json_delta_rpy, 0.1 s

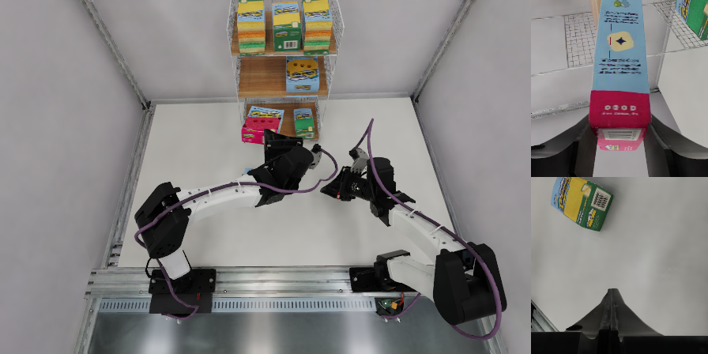R 258 -142 120, 57 66 -48, 27 -71 -65, 0. L 353 29 260, 97 5 -23, -23 2 -97, 38. Camera -158 15 939, 49 3 -87, 0 -100 -4

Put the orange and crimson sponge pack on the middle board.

{"right": {"position": {"x": 0.3, "y": -0.1, "z": 0.4}, "rotation": {"roll": 0.1, "pitch": -0.1, "yaw": 0.1}}, "left": {"position": {"x": 1.8, "y": -0.1, "z": 1.1}, "rotation": {"roll": 0.8, "pitch": -0.7, "yaw": 0.6}, "grip": 0.00}}
